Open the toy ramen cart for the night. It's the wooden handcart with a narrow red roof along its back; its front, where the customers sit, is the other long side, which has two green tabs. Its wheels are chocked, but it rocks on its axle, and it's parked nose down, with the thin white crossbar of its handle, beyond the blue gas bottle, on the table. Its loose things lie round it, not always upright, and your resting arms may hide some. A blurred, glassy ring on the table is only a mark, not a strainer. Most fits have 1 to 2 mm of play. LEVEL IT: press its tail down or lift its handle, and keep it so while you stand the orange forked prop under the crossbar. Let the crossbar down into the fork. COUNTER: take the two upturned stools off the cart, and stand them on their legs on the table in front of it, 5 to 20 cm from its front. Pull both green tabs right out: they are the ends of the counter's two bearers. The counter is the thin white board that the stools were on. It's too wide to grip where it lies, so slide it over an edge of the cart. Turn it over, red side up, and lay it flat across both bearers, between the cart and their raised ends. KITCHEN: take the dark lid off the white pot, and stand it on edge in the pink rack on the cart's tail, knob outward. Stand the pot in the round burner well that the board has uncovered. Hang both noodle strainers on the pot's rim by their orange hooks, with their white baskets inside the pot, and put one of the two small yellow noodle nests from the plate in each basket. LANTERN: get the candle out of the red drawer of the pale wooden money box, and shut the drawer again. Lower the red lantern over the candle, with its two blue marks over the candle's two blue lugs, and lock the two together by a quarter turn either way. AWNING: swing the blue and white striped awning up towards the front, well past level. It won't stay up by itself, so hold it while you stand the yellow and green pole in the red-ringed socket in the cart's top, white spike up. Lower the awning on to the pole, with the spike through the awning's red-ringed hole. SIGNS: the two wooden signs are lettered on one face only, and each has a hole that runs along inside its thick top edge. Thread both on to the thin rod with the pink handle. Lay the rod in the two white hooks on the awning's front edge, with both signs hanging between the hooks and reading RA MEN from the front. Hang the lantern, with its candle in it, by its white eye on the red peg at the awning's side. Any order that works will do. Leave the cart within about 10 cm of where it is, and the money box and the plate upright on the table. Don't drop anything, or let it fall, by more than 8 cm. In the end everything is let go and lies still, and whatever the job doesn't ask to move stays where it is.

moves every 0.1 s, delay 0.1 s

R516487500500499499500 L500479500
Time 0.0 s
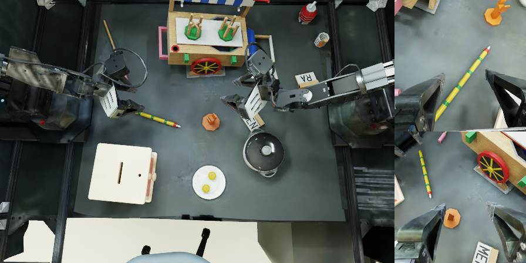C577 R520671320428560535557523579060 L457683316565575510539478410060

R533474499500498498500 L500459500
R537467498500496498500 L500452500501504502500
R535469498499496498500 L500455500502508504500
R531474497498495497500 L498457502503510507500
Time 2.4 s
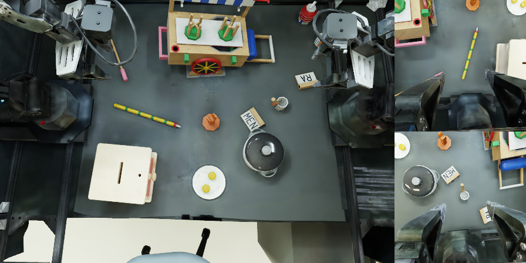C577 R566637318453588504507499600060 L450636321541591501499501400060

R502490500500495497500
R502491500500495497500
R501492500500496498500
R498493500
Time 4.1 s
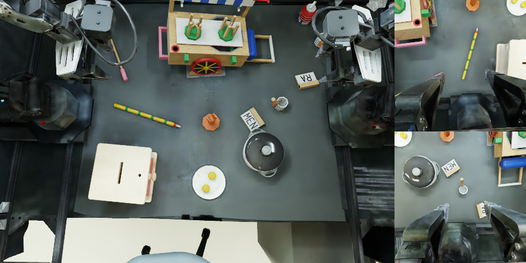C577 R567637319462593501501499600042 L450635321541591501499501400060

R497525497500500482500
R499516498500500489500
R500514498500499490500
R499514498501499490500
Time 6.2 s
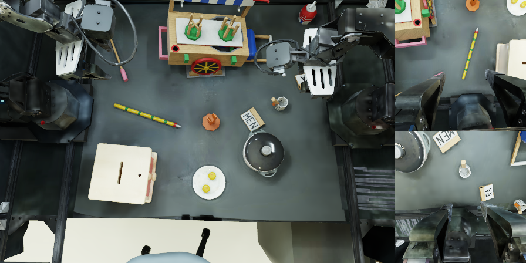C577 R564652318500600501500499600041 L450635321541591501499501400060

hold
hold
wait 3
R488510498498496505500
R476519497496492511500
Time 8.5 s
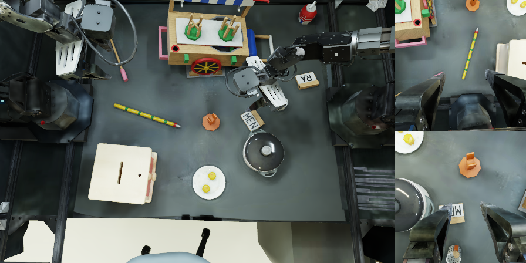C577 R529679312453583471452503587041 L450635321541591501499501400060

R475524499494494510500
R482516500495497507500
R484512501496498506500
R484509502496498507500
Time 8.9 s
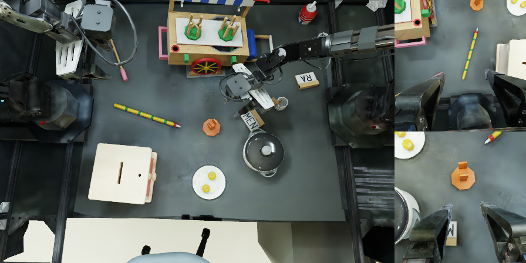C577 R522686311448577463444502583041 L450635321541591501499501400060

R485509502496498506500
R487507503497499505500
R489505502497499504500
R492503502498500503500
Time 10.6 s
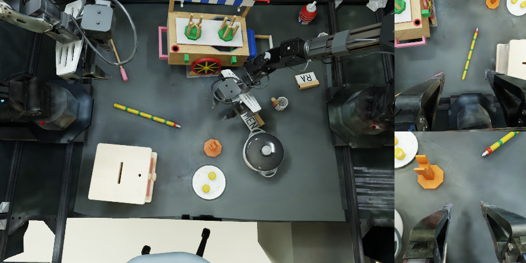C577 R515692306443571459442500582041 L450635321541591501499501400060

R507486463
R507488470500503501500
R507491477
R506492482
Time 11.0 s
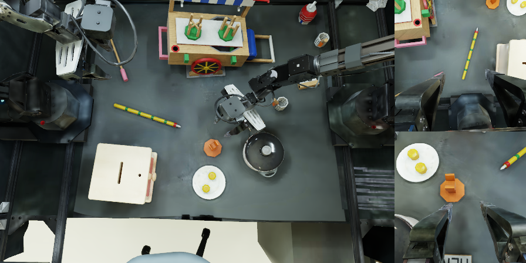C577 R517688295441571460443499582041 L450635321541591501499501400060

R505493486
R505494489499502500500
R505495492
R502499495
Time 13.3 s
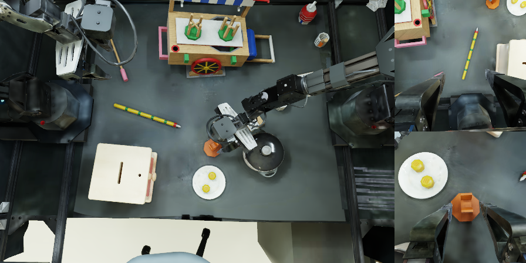C577 R511695285441570461445500584041 L450635321541591501499501400060

R496504497
R498501498
hold
hold
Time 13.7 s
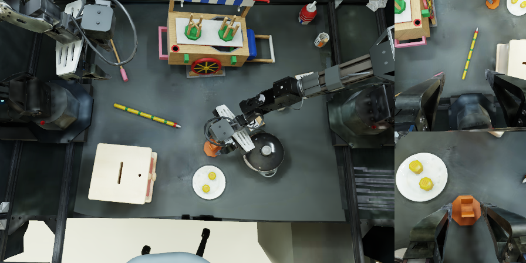C577 R510696284441570461445500584041 L450635321541591501499501400060

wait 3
R500500500501500500467
R500500500501500500467
R500500500500500500480
R500499500500500500493
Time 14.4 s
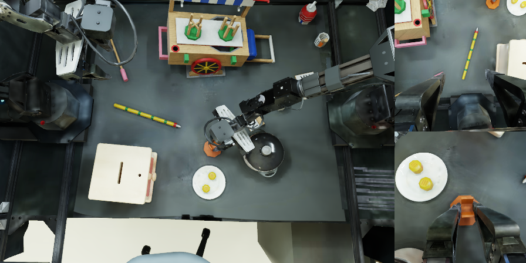C577 R510696284441571462445499584016 L450635321541591501499501400060

R500499500500500500493
R500499500500500500493
hold
hold
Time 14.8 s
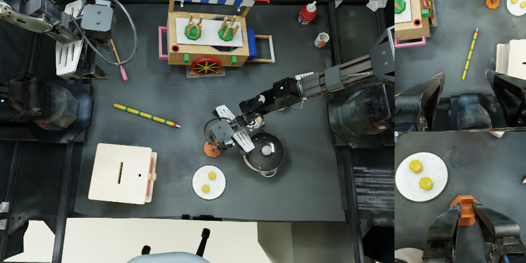C577 R510696284441571462445499584016 L450635321541591501499501400060

hold
hold
R500484500 L506510510501499499460
R500469500 L511519520501499497460
R498462500 L511524523500498497474
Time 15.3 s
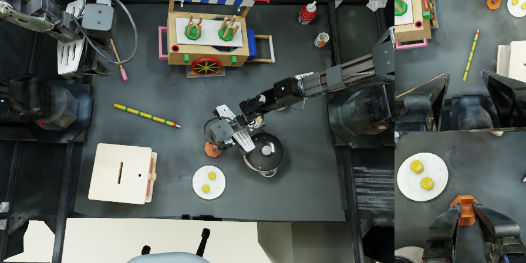C577 R511693284441572462447502585016 L452637324543590502499503400027

R507474512501500503490 L511527524499498498493
R516487524501502502490 L511528523499499498500
R521496534501505501490 L511528523499498498500
R523498539500507500490 L511528524499498498500
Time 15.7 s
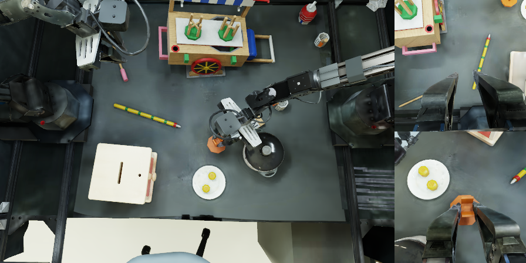C577 R515686289439570463448499585016 L457646333546589503501503400020

R524497539500507500490 L511528523499498497500
R524498537500506500490 L511527523499498497500
R525497537500507500490 L511527523499498497500
R526497536500507499490 L511528523499498497500
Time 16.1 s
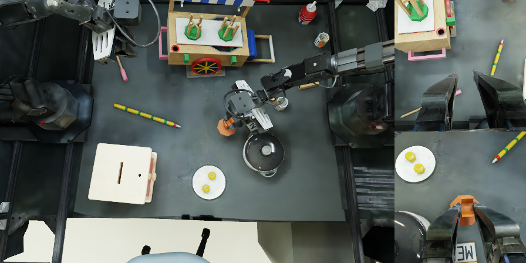C577 R521684300437570467453499588016 L461654340549587503502503400020

R525498536500506499490 L511527523499498497500
R526498536500506499490 L511526522499498497500
R526498536500506499490 L511526523499498497500
R526498535500506499490 L511526522499498497500
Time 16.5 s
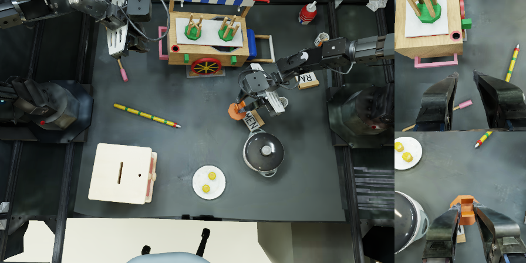C577 R531682314434570473461499592016 L466664350553585504503503400020

R526498535500506499490 L511526522499498497500
R526499535500506499490 L511526522499498496500
R526499535500506499490 L510526522499498496500
R527501533500506499490 L505516514499498498500
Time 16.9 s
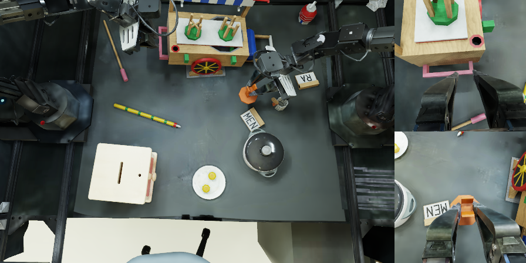C577 R538680324432570477467499594016 L470672358556583505504503400020

R527502534500506499490 L501507505
R526503533499505499490
R526504534499506499490
R527505533499506499490 L500498499
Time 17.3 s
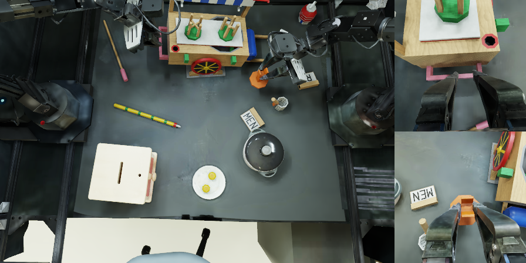C577 R546679336431570482473498596016 L471675360556583505506502400020

R526505532499506499490 L500498499
R526508532499506499490 L500498499
R526510533499506499490 L500498499
R525511534498506499490
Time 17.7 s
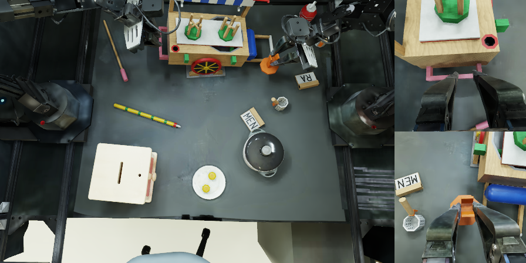C577 R555680348430570488480497598016 L471675360556583505506502400020

R524513534498506500490
R523515534499506500490
R522515534499507500490
R520515530499506500490
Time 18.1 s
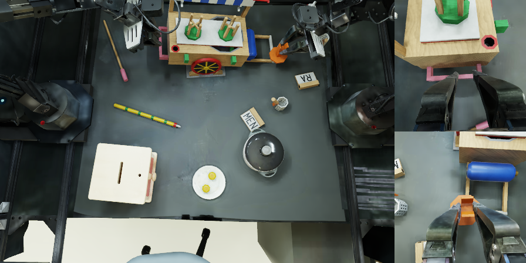C577 R563684359430571492486497599016 L471675360557582505506502400020

R517515525498505500490
R514514520498504500490
R511512517499503501490
R509511513499503501490
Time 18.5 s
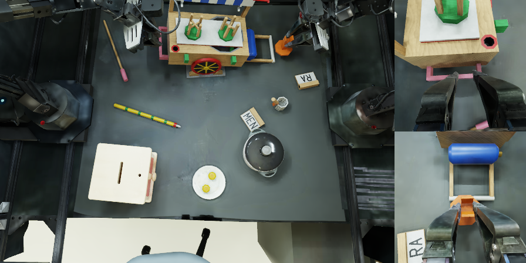C577 R569688368430571496491498600016 L471675360556582505506502400020

R508509511499503501490
R506507508
R504507505
R502509503
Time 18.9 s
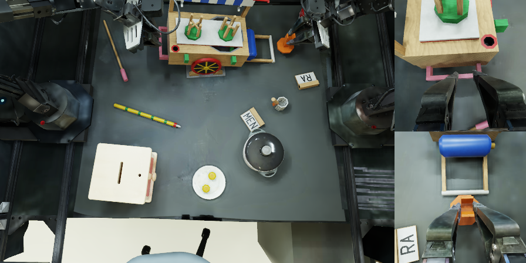C577 R571690371429570497493497600016 L471675360556582505506502400020

R502510503
R502512502
R502510502
R502507501
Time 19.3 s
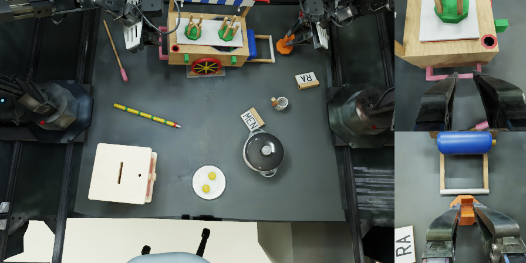C577 R571692371429570497493497600016 L471675360556582505506502400020

R502505501
R503504500
R503504500
R502504500
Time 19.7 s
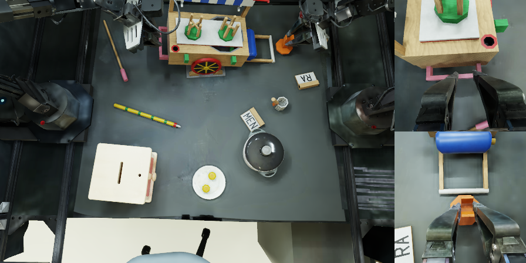C577 R571693371429570497493497600016 L471675360556582505506502400020

R502503499
R501502499
R501502498
R501501498
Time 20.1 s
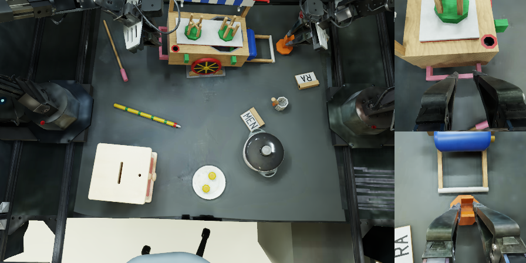C577 R571694372429570497494498600016 L471675360556582505506502400020

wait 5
L500506500
L500513500
L500518500
L500521499
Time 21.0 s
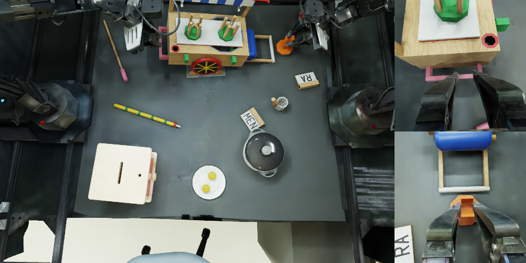C577 R572694371429570497494498600016 L471678360557582505505502400020

L498523499
L496525499
L496517499
L496518499
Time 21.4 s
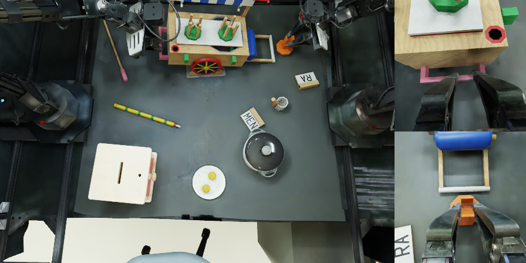C577 R572694371429570497494498600016 L471683360558581506505503400020

L495521499
L494523498
L494520498498499502500
L494518498498499502500
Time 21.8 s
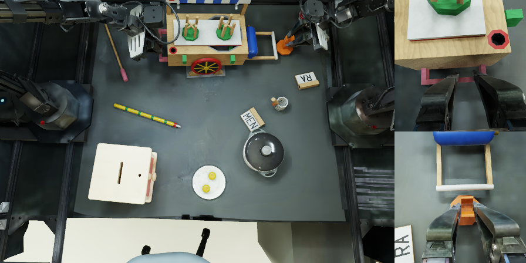C577 R572694371429570497494498600016 L471686360559581506506503400020

L494518497498499503500
L494518498498499503500
L495518498
L495518498
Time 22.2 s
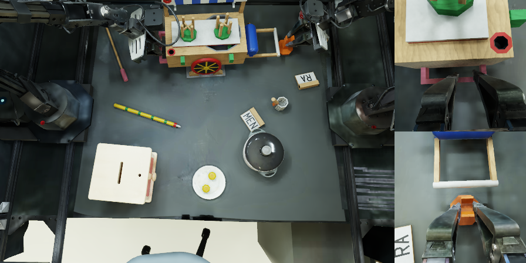C577 R572694371429570497494498600016 L471689360559581506507503400020

L495515498
L495512497
L496509498
L496508498
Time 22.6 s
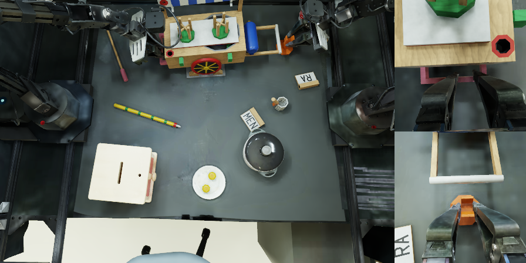C577 R572694371429570497494498600016 L471691360558581506507502400020

L496507497
L496507497
L496506498
L497504498
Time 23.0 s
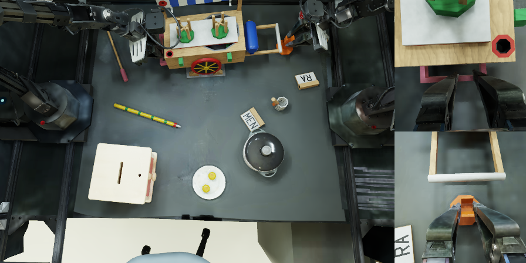C577 R572694371429570497494498600016 L470693360557582506507502400020

L498503499
hold
hold
hold
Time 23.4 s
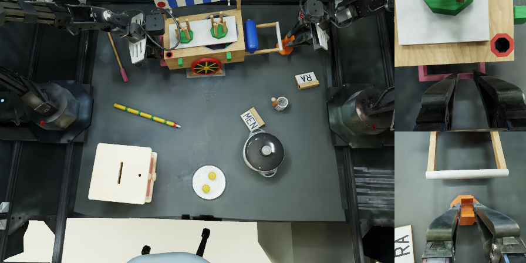C577 R572694371429570497494498600016 L470693360557582505506502400020

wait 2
R492502499
R485503499
R484502499
R485502499499499499490
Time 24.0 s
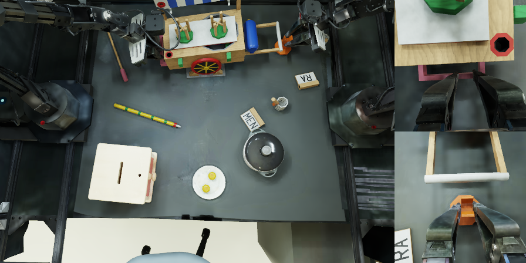C577 R569694371429570497494498600016 L470693360557582505506502400020

R486502501
R487502502
R487502501
R489501502
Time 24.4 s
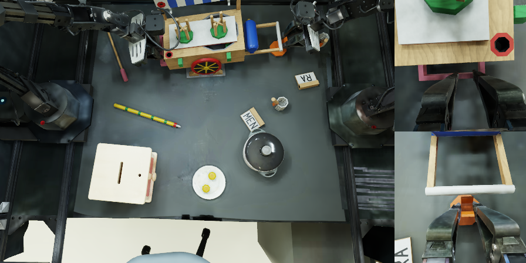C577 R565695370430571497494499600016 L470693360557582505506502400020

R490502502
R492503502
R493503502
R494504502
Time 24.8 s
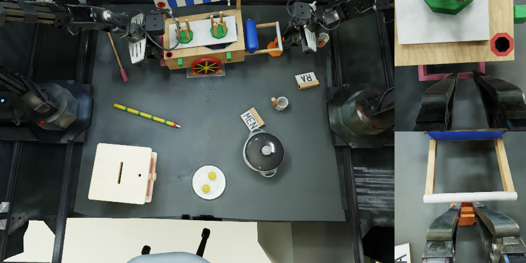C577 R564696370430571497494499600016 L470693360557582505506502400020

R495502501
R496501502
R496501502
R496501501
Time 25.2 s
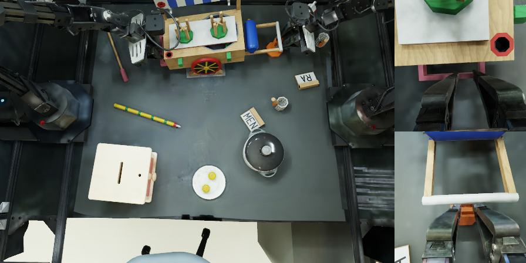C577 R563696370430571497495499600016 L470693360557582505506502400020

R496500501
R497500501
R498500501
hold
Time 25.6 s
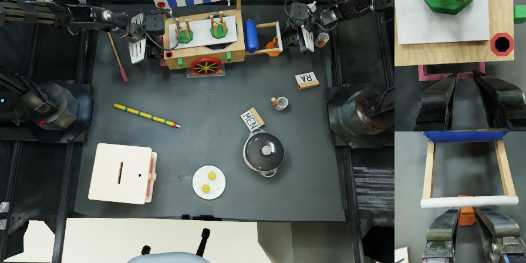C577 R562696371430571496494499600016 L470693360557582505506502400020

hold
hold
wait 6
R500500500500500500514
R500500500500501500510
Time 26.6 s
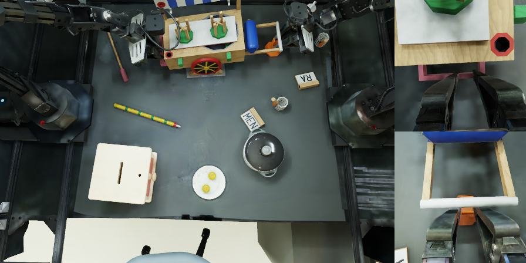C577 R562696371429571496494499600018 L470693360557582505506502400020

R500500500500500500507
hold
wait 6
R509491501
R517482501
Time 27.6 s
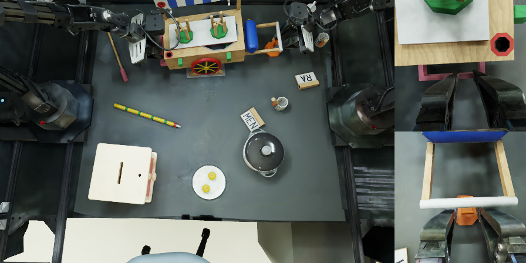C577 R563696370430571495493499600025 L470693360557582505506502400020

R524474504
R526474504
R518482502
R509491501 L500495500
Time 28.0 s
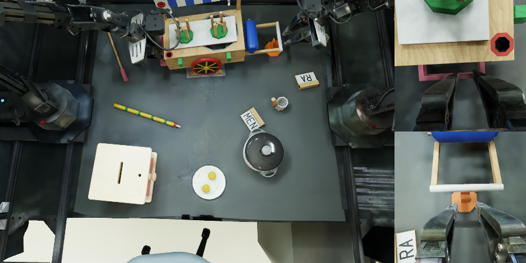C577 R569689371429571496493499600025 L470693360557582505506502400020

R503496500 L500492499
R502498501 L501489500
R502498501 L501489501
R501498501 L502490501
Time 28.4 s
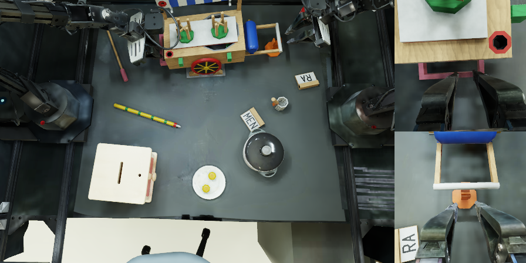C577 R570688371429571496492499600025 L469691359556583505506502400020

R501498501 L502492500
L503491500
L503490500
L503487501
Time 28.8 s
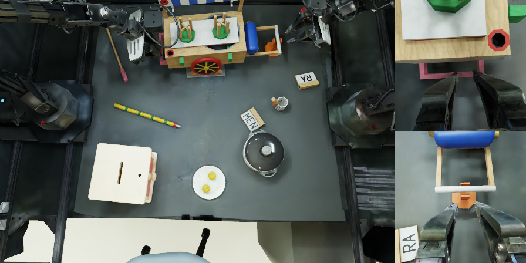C577 R571687371429571496493498600025 L469689360556583505506502400020

L503487500
L503488500
L503488500
L503488500
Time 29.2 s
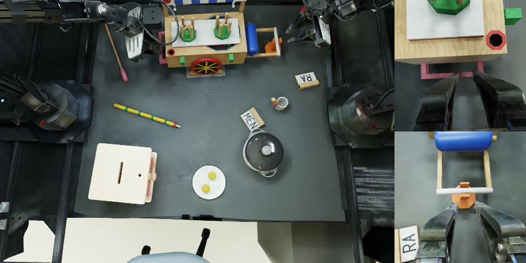C577 R571687371429571496493499600025 L469686360556583505506501400020

L503488500
L503491500
L503493500
L503496500
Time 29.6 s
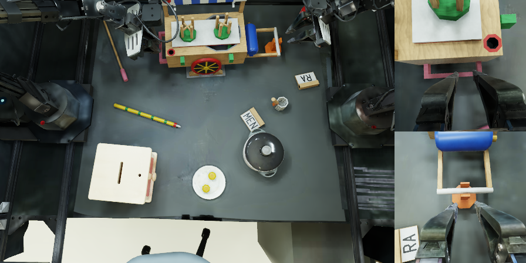C577 R571687371429571496494499600025 L469683360556583505506502400020

L503496500
L503497500
L503497500
L503497500
L502498500
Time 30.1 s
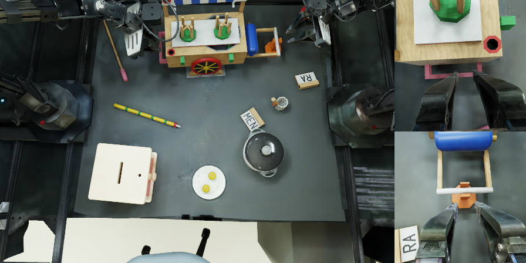C577 R571687371429571496494499600025 L470683360556583505506502400020

hold
hold
hold
L497486498502508500535
L493471496504516501535
